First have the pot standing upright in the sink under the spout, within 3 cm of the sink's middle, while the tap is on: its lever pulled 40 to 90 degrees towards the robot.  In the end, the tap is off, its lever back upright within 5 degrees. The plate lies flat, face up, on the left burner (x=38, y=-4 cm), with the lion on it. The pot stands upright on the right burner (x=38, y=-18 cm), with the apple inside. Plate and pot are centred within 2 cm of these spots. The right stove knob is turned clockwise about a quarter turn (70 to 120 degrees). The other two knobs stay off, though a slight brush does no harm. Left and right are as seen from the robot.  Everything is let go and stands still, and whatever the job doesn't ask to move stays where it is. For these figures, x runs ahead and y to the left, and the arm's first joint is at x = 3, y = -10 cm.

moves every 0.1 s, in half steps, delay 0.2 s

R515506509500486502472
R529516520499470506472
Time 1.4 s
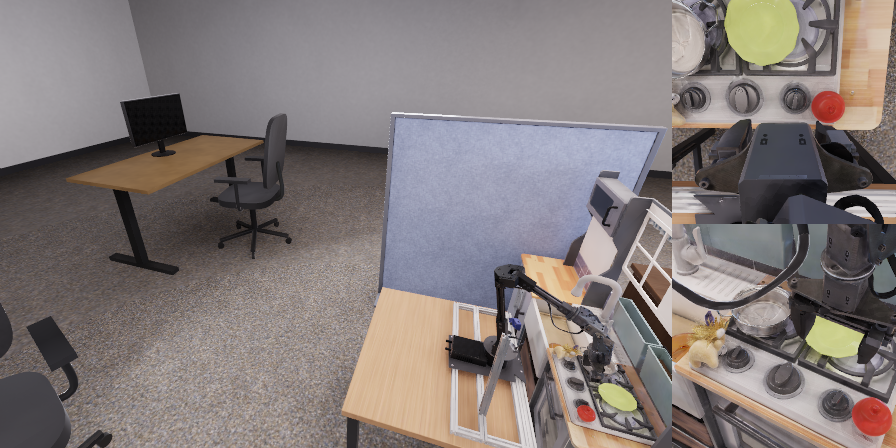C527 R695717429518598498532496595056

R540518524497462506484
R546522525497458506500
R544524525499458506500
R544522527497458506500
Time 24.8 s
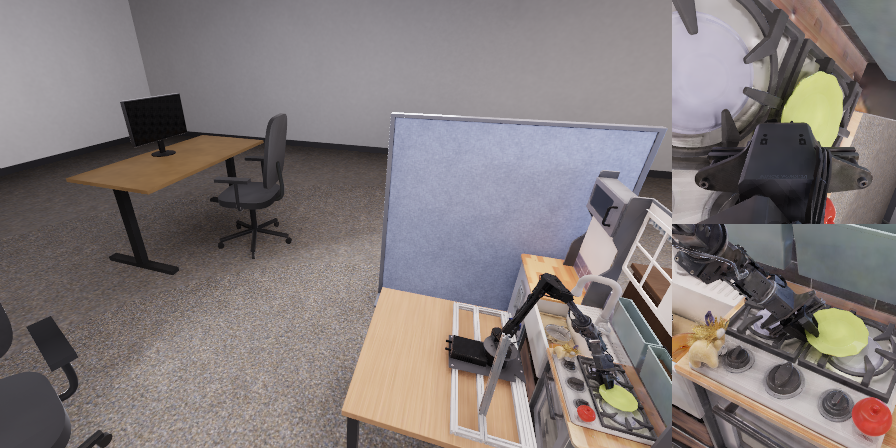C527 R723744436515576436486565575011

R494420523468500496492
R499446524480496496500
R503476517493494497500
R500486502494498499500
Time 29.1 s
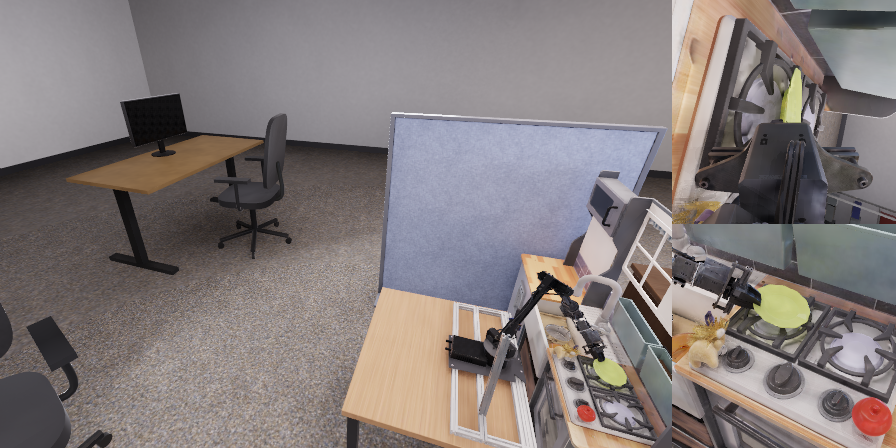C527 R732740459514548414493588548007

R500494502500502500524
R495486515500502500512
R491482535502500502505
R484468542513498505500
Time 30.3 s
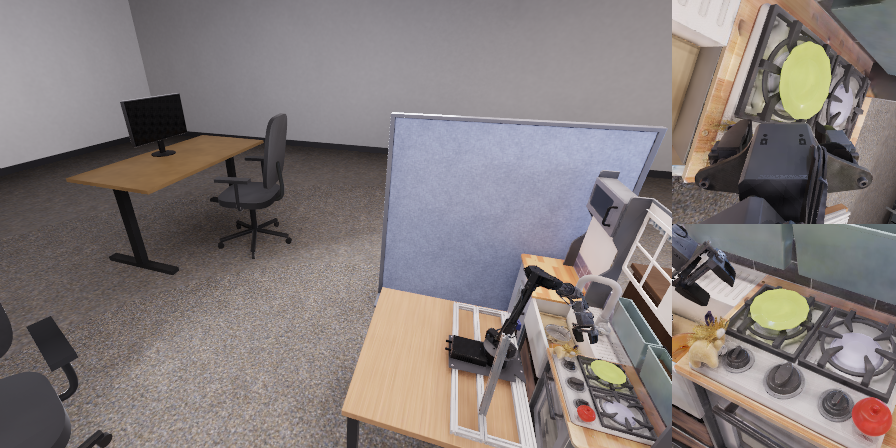C527 R724730471510579439492561578056

R467508500536510501500
R468508498536510503500
R468508498536512503500
R470508496532512502500
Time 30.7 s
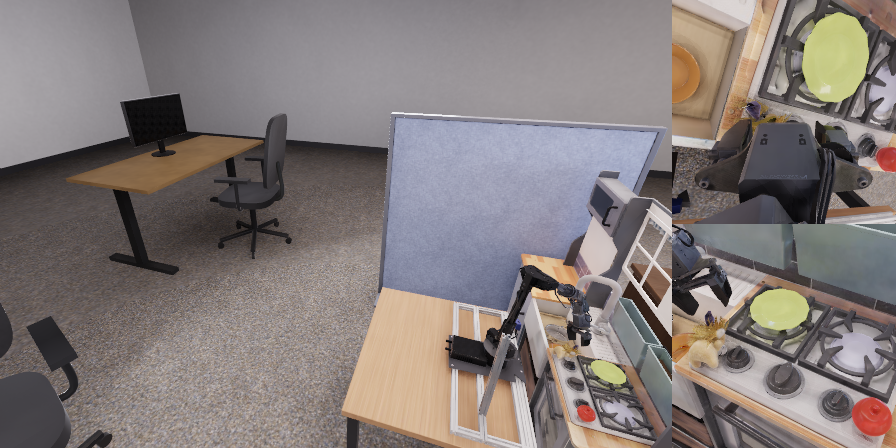C527 R718732473506592462497538592056

R474506497526508501500
R480504496522508500500
R487502493512504500500
R489500494510504500500
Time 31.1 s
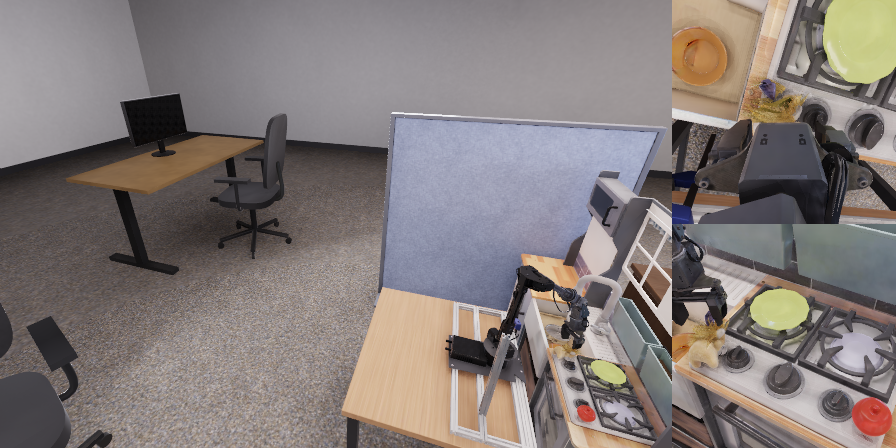C527 R712734474503599483502517599056

R488502498514504501500
R485504495516506501500
R485504495516506501500
R487502495512504500500
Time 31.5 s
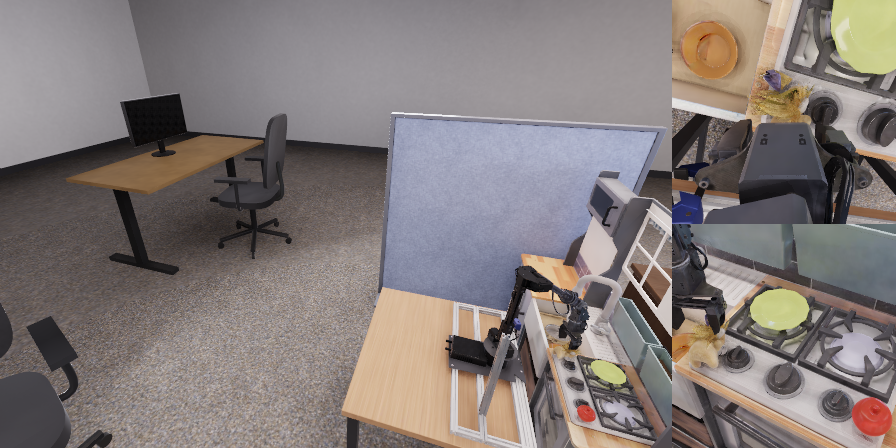C527 R710735475502600493505507600056

R493498495506502499500
R497498493
R499498494
R499498494
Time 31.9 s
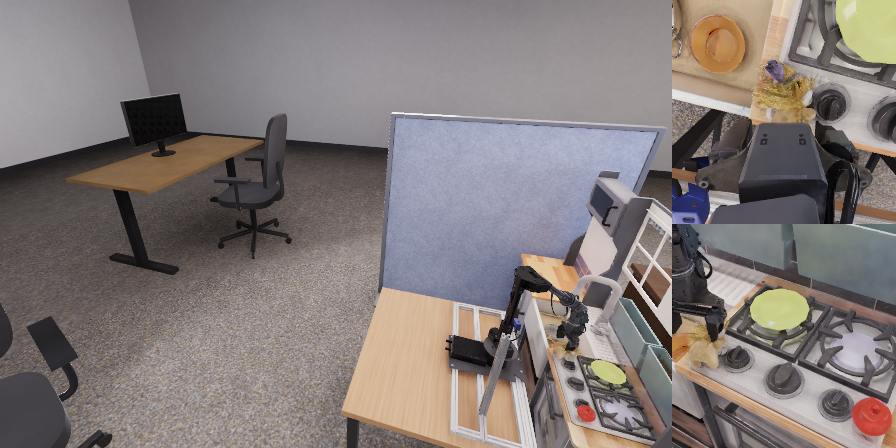C527 R708736475501600500507500600056

R499498494
R499498494
hold
hold
hold
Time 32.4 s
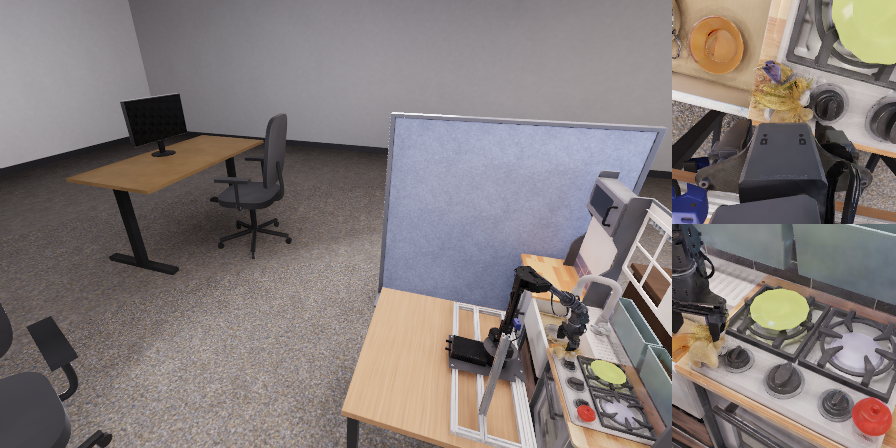C527 R709736475502600500507500600056

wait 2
R496514497
R497528493
R497522495
R496522497
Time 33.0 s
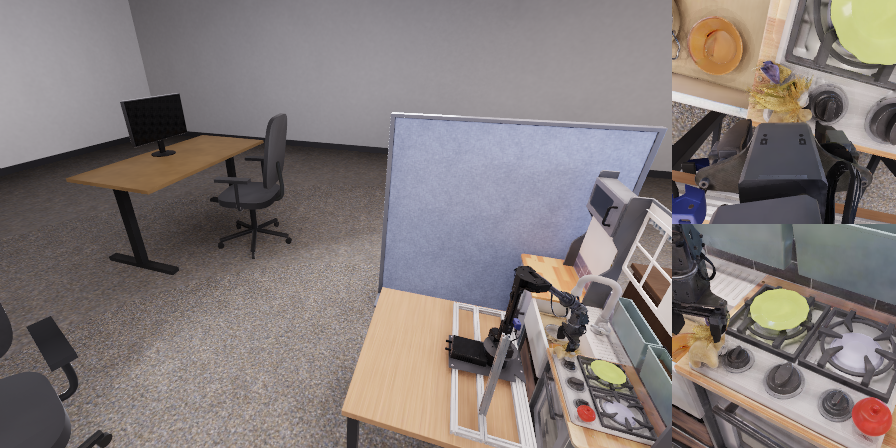C527 R709737474503600500507499600056

R500524500
R498526500
R498522500
R498520498
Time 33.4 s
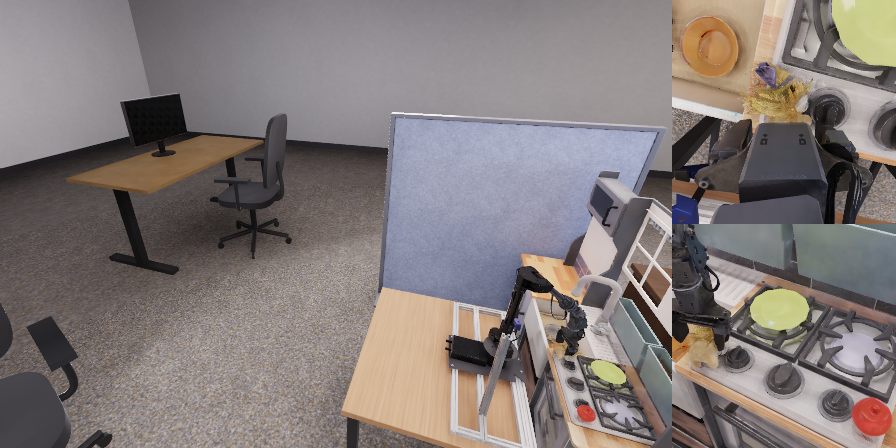C527 R708741474503600500507499600056

R498520500
R498518500
R498518500
R498512500
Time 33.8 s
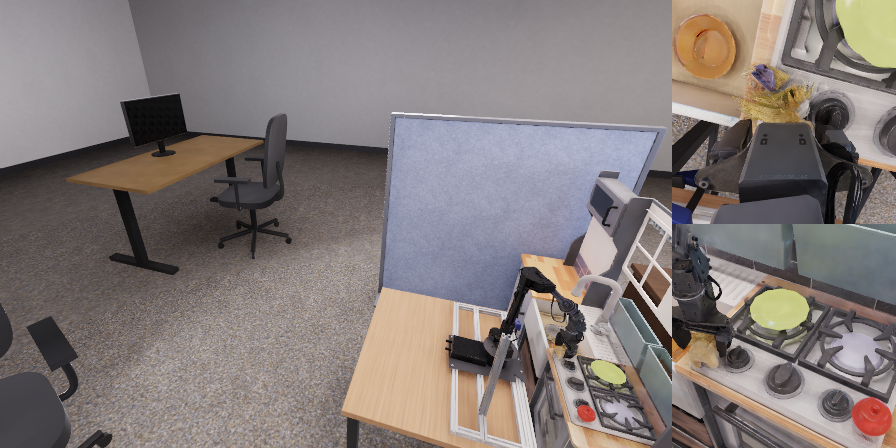C527 R708744474503600500507499600056

R498506500
hold
hold
hold
